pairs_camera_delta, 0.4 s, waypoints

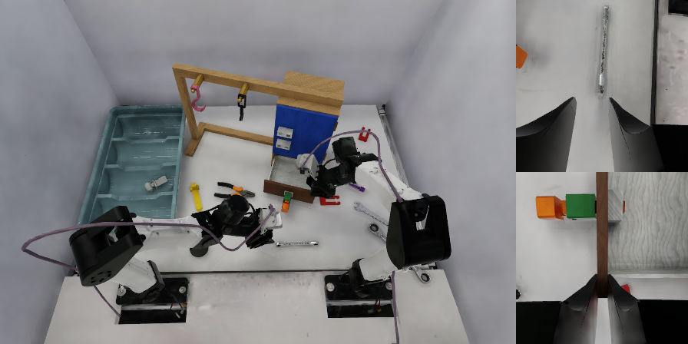R 178 67 965, -62 28 74, 25 -82 52, 10. L 39 193 897, 85 19 49, 11 84 -53, 36. Camera 942, 1 -53 -85

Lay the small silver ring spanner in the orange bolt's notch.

R: position x=+0 y=+0 z=+0 rotation rx=-0.6 ry=+0.1 rz=+0.0 grip=-10 | L: position x=+5 y=+13 z=+4 rotation rx=-0.8 ry=+1.4 rz=+1.9 grip=+1
